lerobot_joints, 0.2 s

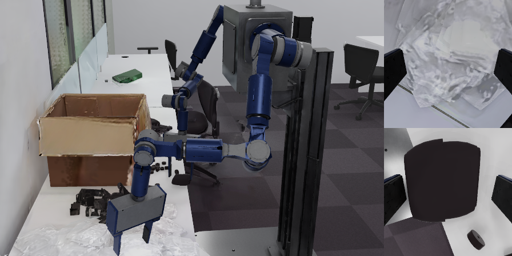R joints -65 78 21 -86 29 75 -6, 318 -101 35, 6 16 -98, 94 -33 0, 85. L joints -102 -54 104 -87 -49 80 50, 508 509 127, 15 -22 -96, -85 -53 -1, 86. Torso joints 646. Base. Camera 459 1603 867, -10 -93 -34, -99 11 0
{"right_j1.pos": -65.1, "right_j2.pos": 77.7, "right_j3.pos": 21.1, "right_j4.pos": -86.4, "right_j5.pos": 28.6, "right_j6.pos": 75.3, "right_j7.pos": -6.5, "right_grip.pos": 99, "left_j1.pos": -101.6, "left_j2.pos": -54.3, "left_j3.pos": 103.8, "left_j4.pos": -86.8, "left_j5.pos": -48.6, "left_j6.pos": 80.4, "left_j7.pos": 49.7, "left_grip.pos": 100, "t1.pos": 645.9, "forward.pos": 0.0, "left.pos": 0.0, "turn_left.pos": 0.0}

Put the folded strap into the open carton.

{"right_j1.pos": -65.5, "right_j2.pos": 78.2, "right_j3.pos": 21.1, "right_j4.pos": -84.9, "right_j5.pos": 28.2, "right_j6.pos": 74.2, "right_j7.pos": -7.0, "right_grip.pos": 100, "left_j1.pos": -101.6, "left_j2.pos": -54.3, "left_j3.pos": 103.8, "left_j4.pos": -86.8, "left_j5.pos": -48.6, "left_j6.pos": 80.4, "left_j7.pos": 49.7, "left_grip.pos": 100, "t1.pos": 645.9, "forward.pos": 0.0, "left.pos": 0.0, "turn_left.pos": 0.0}
